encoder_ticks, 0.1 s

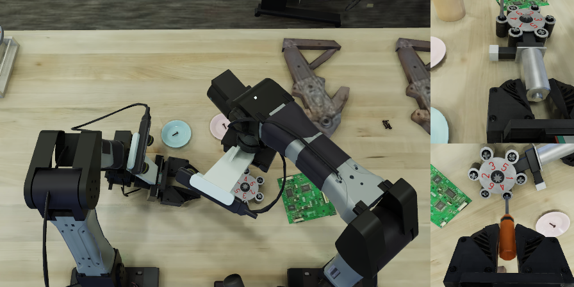R joints 38 100 91 -81 1 -113, 261 -57 128, 2 -1 -100, 47 88 0, 20. L joints -1 114 42 -31 72 103, 229 65 14, -8 -95 -30, -100 8 0, 29. Camera -14 7 893, 38 1 -93, 1 -100 -1
2483,3186,3084,1131,2063,757,20,2040,3349,2526,1697,2868,3225,29

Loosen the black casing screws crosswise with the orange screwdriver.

2484,3191,3126,1092,2062,732,0,2040,3349,2526,1697,2868,3225,0
